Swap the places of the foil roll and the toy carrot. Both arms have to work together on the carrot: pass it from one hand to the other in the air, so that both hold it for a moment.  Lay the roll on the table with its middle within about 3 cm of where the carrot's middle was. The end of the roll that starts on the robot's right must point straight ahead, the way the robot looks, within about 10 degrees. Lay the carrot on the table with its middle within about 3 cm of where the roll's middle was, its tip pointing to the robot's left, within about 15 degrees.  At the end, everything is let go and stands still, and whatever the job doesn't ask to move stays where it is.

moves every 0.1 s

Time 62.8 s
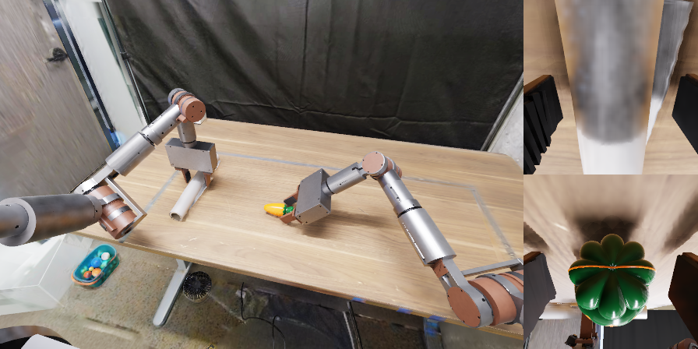C540 R519642376435574515477499403064e593609295 L447641408500600500597500476064e404602356 E514540

R517458496 L499454497
R522453496 L499447494
R525455496 L498448490
R515475498 L499470495
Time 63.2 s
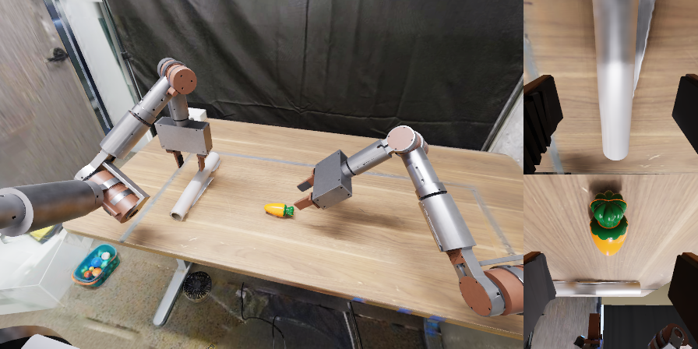C540 R528624375435574516477500403064e598606298 L446621405500600500597500476064e405595359 E514540

R504494501 L501492500e495492504
Le494496502
hold
hold
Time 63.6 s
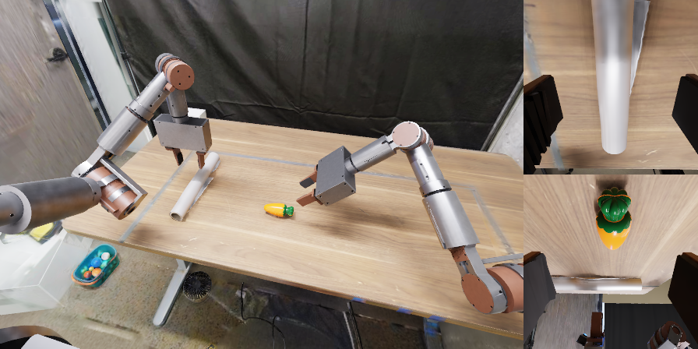C540 R529623375435574516477501403064e598605299 L447620405500600500597500476064e404593360 E514540

hold
hold
hold
hold
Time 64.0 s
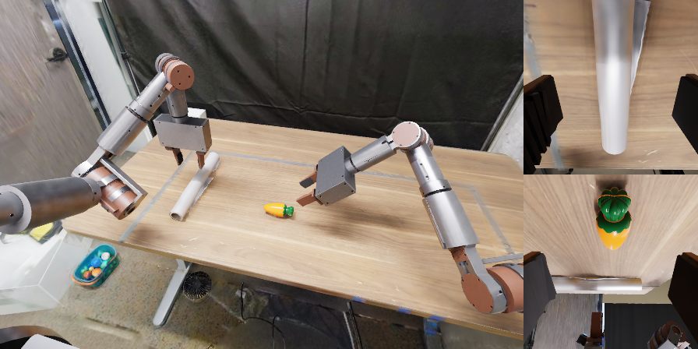C540 R529623375435574516477501403064e598605299 L447620405500600500597500476064e404593360 E514540

hold
hold
hold
hold
